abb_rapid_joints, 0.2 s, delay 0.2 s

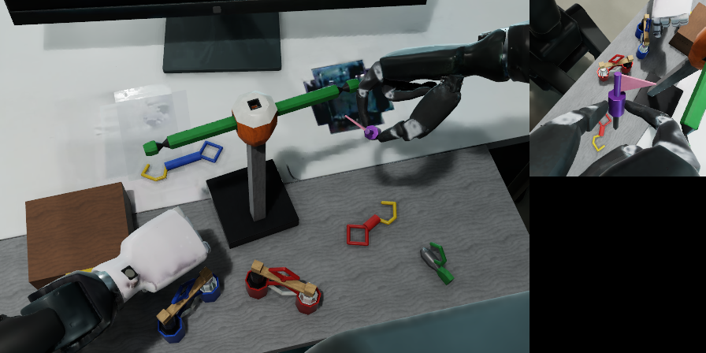R joints -65 -45 22 3 7 17 68, 442 -119 305, -34 51 -79, 78 62 7, 14, tips 3 91 172, 5 131 183, -7 91 119, -27 92 121, -46 95 119. L joints -60 60 -75 -21 43 1 -7, 407 128 109, 24 -11 -97, 31 -93 18, 0, tips 14 113 161, 16 140 167, 22 103 108, 41 105 108, 58 110 104. Camera 107 80 868, 47 -10 -88, -20 -98 0
T_ROB_R: MoveAbsJ [-65.3,-44.8,22.2,3.4,7.2,17.4,68.3], vmax, fine, tool0;
T_ROB_R: g_MoveTo 14.3;
T_ROB_R: Set_thumb [2.7,91.4,171.9];
T_ROB_R: Set_index [5.2,131.3,183.3];
T_ROB_R: Set_middle [-7.4,90.9,119.3];
T_ROB_R: Set_ring [-27.5,92.1,121.2];
T_ROB_R: Set_little [-45.8,95.0,119.3];
T_ROB_L: MoveAbsJ [-59.5,59.8,-74.6,-21.4,42.8,0.9,-6.9], vmax, fine, tool0;
T_ROB_L: g_MoveTo 0.0;
T_ROB_L: Set_thumb [13.6,113.1,160.6];
T_ROB_L: Set_index [15.7,140.2,166.8];
T_ROB_L: Set_middle [21.7,102.7,107.9];
T_ROB_L: Set_ring [41.2,105.1,108.2];
T_ROB_L: Set_little [57.9,109.7,104.5];

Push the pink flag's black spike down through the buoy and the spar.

T_ROB_R: MoveAbsJ [-76.1,-35.0,23.3,24.1,18.9,20.4,66.0], vmax, fine, tool0;
T_ROB_R: g_MoveTo 3.9;
T_ROB_R: Set_thumb [2.7,91.3,172.0];
T_ROB_R: Set_index [5.1,131.4,183.4];
T_ROB_L: Set_index [15.7,140.2,166.7];
